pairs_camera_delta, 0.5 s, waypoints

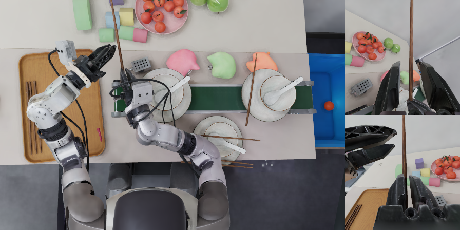R -130 -112 702, -39 -89 23, 87 -27 42, 6. L -157 -167 663, 61 -73 31, 65 24 -72, 25. Camera 934, 8 -12 -99

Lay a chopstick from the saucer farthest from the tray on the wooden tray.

R: position x=+0 y=+0 z=+0 grip=-6 | L: position x=+17 y=-19 z=+3 rotation rx=+0.1 ry=+0.3 rz=+0.2 grip=+1
